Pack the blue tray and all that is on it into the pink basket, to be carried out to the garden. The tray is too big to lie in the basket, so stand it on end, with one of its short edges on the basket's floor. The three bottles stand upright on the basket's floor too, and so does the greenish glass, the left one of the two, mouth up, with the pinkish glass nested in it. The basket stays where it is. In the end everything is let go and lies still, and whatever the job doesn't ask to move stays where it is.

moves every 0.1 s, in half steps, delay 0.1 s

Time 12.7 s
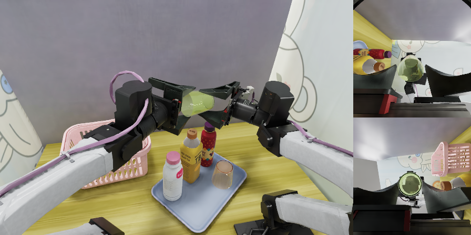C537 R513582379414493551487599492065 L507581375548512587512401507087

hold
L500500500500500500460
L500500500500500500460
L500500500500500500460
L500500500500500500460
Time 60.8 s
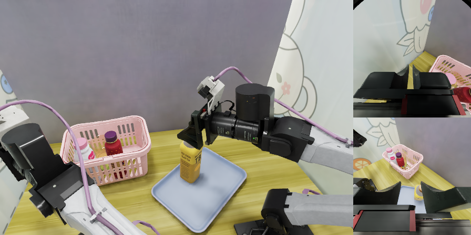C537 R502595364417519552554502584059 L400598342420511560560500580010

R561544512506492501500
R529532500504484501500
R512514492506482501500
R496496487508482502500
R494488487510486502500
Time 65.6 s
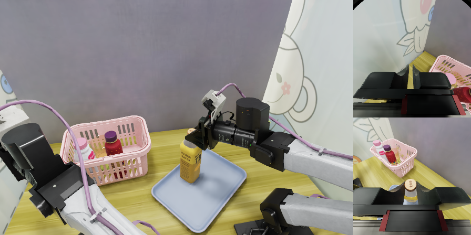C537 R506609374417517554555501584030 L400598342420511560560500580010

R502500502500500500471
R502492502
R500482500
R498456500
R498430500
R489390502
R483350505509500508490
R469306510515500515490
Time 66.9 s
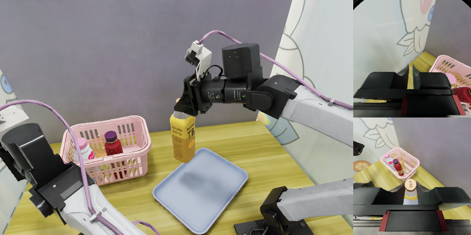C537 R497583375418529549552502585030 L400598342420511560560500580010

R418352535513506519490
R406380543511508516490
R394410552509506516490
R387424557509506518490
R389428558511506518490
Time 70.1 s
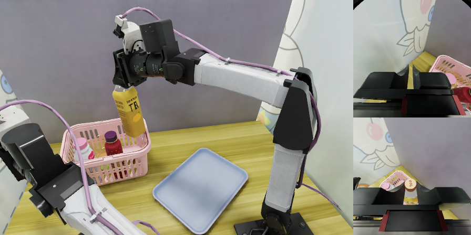C537 R452573395418523552554502584031 L400598342420511560560500580010

R500490502
R500490502
R500490502
R500490502
R500490502
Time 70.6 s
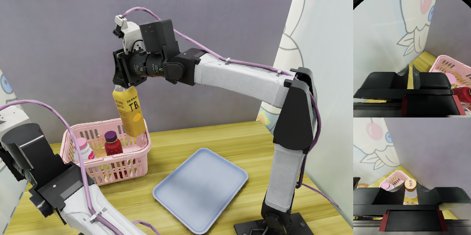C537 R452572395418523552554501584031 L400598342420511560560500580010

R500490502
R500492502
R500496502
hold
hold
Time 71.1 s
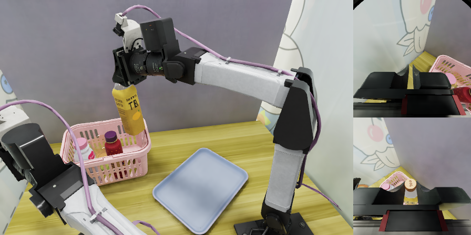C537 R452571395418521553554501584030 L400598342420511560560500580010

hold
R498500500500500502490
R496500499
R492500498503500505490
R491502496505500507490
R489506494504498509490
R491526492501498504490
R493542493
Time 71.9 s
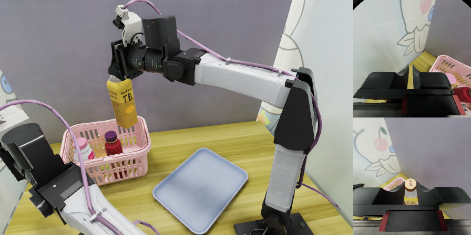C537 R450564396416510553554501584030 L400598342420511560560500580010

R493548493497500495490
R495550495495500493490
R499554496495500493490
R500566498495500493490
R502580498494500491490
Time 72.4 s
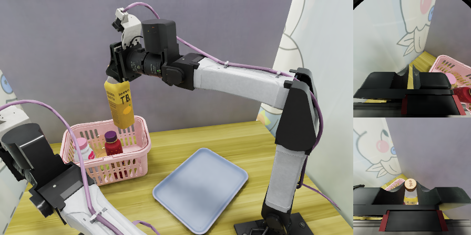C537 R449565395416507553553501585030 L400598342420511560560500580010

R505600497494500491490
R505614495494500491490
R506626491494500491490
R508636489494500491490
R509638485494500491490
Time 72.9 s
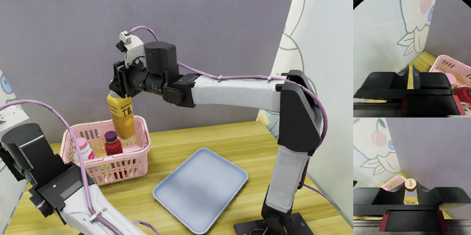C537 R449579395416506553554501584030 L400598342420511560560500580010

R509640484492500488490
R509630484492500488490
R509622485492500488490
R506612489492500488490
R505610493491500486490
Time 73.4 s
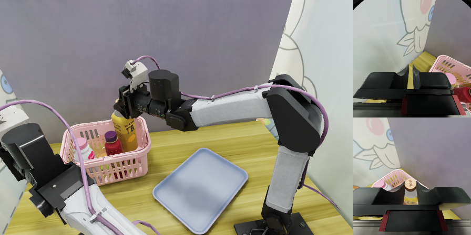C537 R450594392416504553553501585030 L400598342420511560560500580010

R503606495491500486490
R503606495491500484490
R501606494489500484490
R501602496489500482490
R501594496489500484529
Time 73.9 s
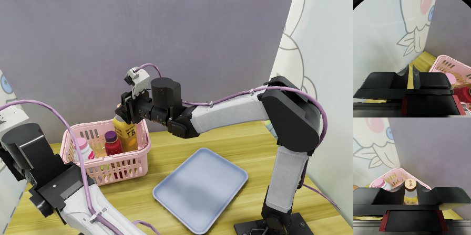C537 R451597392416503554554501584030 L400598342420511560560500580010

R503588496489500484529
R503588496489500484524
R503604495486500477500
R505604495486500477500
R505602495486500477500
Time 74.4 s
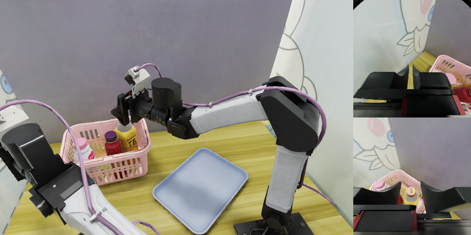C537 R450596392416500554554501584058 L400598342420511560560500580010

R503592496488500479500
R500566498493500486500
R500530498497500493500
R502508500
hold
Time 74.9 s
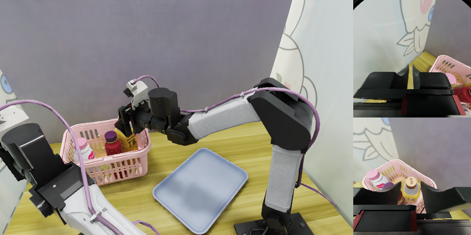C537 R451608391416510553554500584058 L400598342420511560560500580010

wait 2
R507492495 L511506504499502494500
R514484493 L525512509498504487500
R537466487500502502500 L552522516495508475500
R556440485501504504500 L573518521496510467500
R589418491502512509500 L595518523496512456528
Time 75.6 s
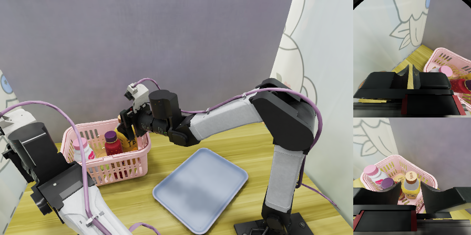C537 R454611390417516553554500584058 L406604344426525563564498576010

R613414504502518509500 L608524521496510450528
R641434520501528506460 L615528517492508445516
R654450535499534506460 L615532515488504445500
R662464534499538506470 L616532511488500447500
R663468532499538506491 L618532511488496449500
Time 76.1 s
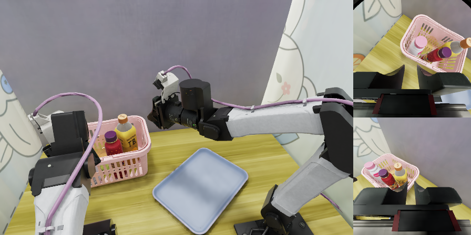C537 R479602390425517564565500576017 L434614348454558568575485564037

R662470528501540506495 L623532506487492451500
R660470524502542509500 L627532505485490452500
R661476520502544509500 L635532500486488456500
R664480516502546509500 L640532495486486458500
R663482510505548507500 L642532485485482462500
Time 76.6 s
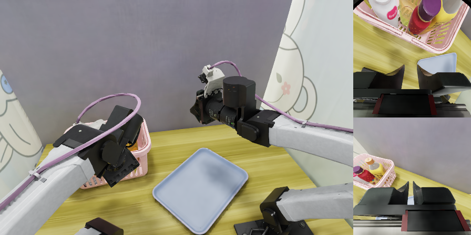C537 R513599395446518582584500555011 L463624346480580557576476560037

R660484503505548507500 L643530479486480467500
R660486497507550505500 L632534473487478471500
R661486491507552505500 L620540469489478473500
R658490482507554504500 L588550468492478476500
R654490475507554504500 L559560469496482481500
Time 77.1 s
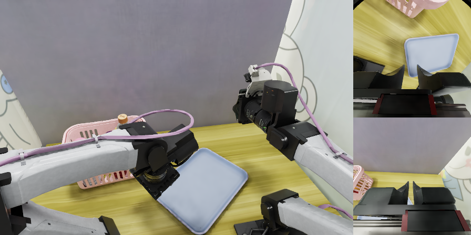C537 R545598396477515596597500523011 L488632341490588547572474564037

R649492468508556502500 L518574471496486491500
R646492462508556502500 L490586469494490501500
R643498455504556499500 L480570476495492505500
R641498448504558499500 L482554480495496505500
R618496448504550499500 L486534487
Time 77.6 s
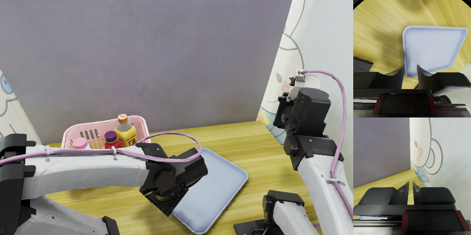C537 R584597388529511595596501471011 L495644337495589546564467569037

R599496450504542499500 L486526489
R566494464502528498500 L489518492
R542494476503516496500 L489516492
R518492489503506496500 L489516492
R507492497 L489516492
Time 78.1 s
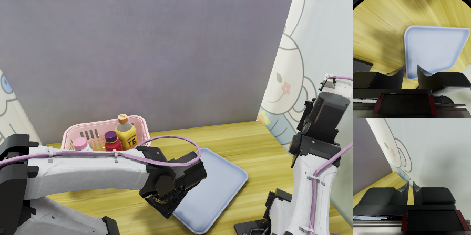C537 R603598380555511583583501445011 L495646336495589546564468570037

R498490500 L491512492
R498490502 L495508495
R498492502 L498504498
R500492500 L498504498
R498492500
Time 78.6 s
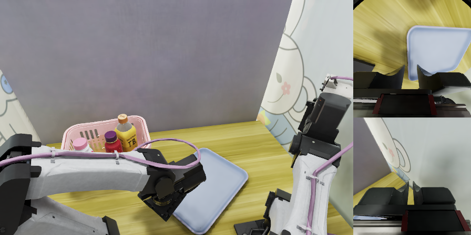C537 R604597379555510583583501444011 L494648336493589545564470570037

R498494500
R498496500
R500496500
hold
hold
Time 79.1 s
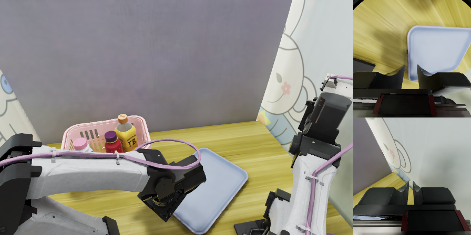C537 R603597380554509583584501445011 L494648335493589544564470570037

hold
L500502500
L502504498
L502514498
L503520496
L501528496
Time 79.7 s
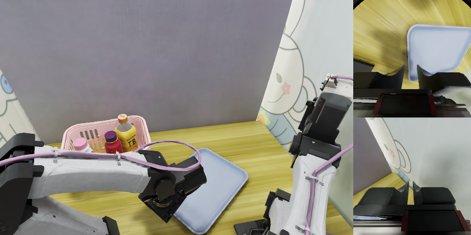C537 R603597380554509583584501445011 L494650335494589545565469570037

L500532498
L498528500
L496524499
L498514500
L498508502
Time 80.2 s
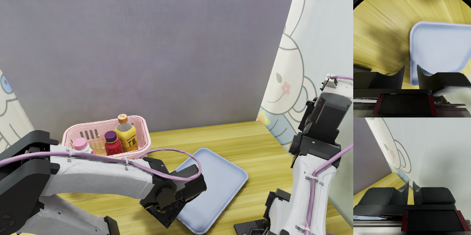C537 R603597380554509583584501445011 L494655335494589544564470570037

L502504502502500500482
L501506504502500500482
L501506504502498500489
L501506506
L501504506
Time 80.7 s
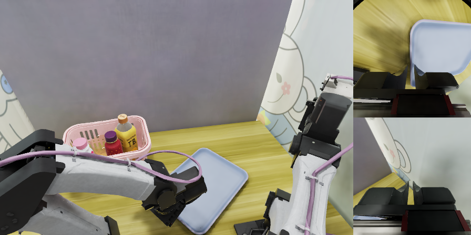C537 R603597380554509583584501445011 L495657335494589544564469570019

L499504506
L497502504502500502481
L497502504502500502481
L495502503500500502492
L494502501499500504492
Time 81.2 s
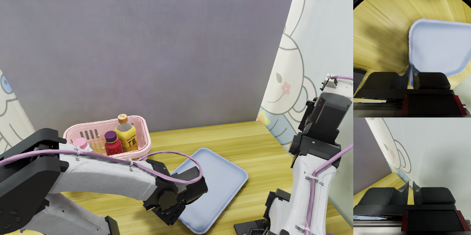C537 R603597380554509583584501445011 L496657335495589545564468570009

L494502501499500504492
L494502501
L496502501
L498500502
L498498502
L498486502
L498476502
L500452502
L504436503
L509422506503502495492
L518414510506502491492
L522420512506502489492
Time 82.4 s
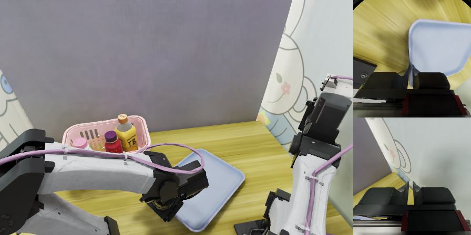C537 R603597380554509583584501445011 L493650334489590543565474571008

L522430512506500489493
L518448510506500489494
L518460510506500489494
L517468507504500489494
L517470507504500489495
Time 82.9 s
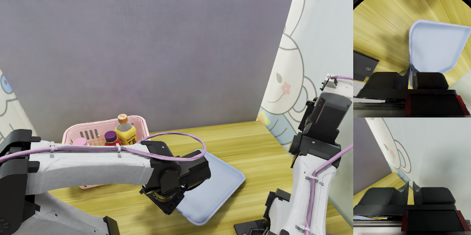C537 R603597380554509583584501445011 L494643334490590543566474571006

L517470507504500489495
L517470507504500489495
L515476507504500491495
L509486504504500493495
L505492503
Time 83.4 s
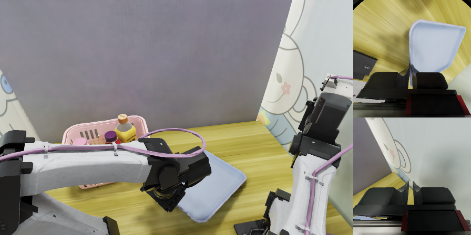C537 R603597380554509583584501445011 L495640335492589544565471570005

L504492503
L504494503
L503496505
L503496505
L502496502
L502498502
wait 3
L502494509500500502495
L504488513497502504495
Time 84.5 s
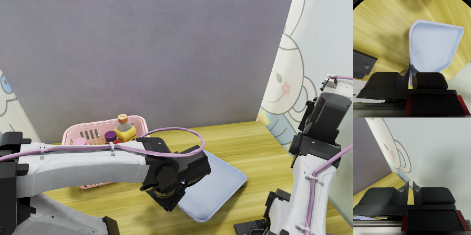C537 R603597380554509583584501445011 L495639335494589544565470570005

L504474523492506511495
L502472529486512518495
L504462540481520523495
L507452546477526524495
L507442558474534528495
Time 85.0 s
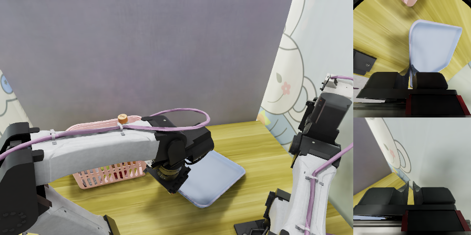C537 R603597380554509583584501445011 L496631343488591540567478571005

L506438564474540529495
L503440570474548529495
L499442569474554529495
L495446566478562526495
L494450562481566523495
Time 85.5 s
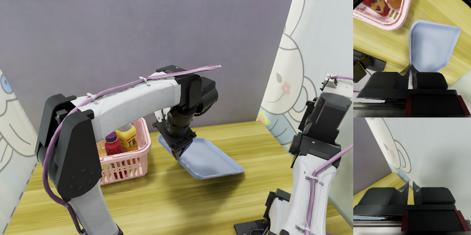C537 R603597380554509583584501445011 L497616357479593531580498560005

L491454555484572519495
L492458551484574517495
L494466542485578515495
L499472535487582516495
L503480527486584518495
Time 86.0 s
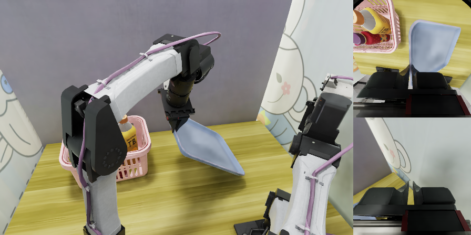C537 R603597380554509583584501445011 L495602372484592536597509522005

L506484524488584518495
L510492522490582520495
L514494521491580523495
L522494523495578526495
L526494522497578528495
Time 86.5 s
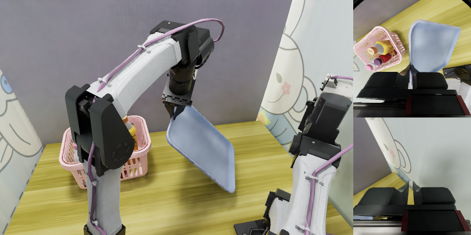C537 R603597380554509583584501445011 L496595378492590542595519477005

L533490521502576529495
L539486520506576532495
L542478523512574533495
L543472529515570536495
L545468531521568537495
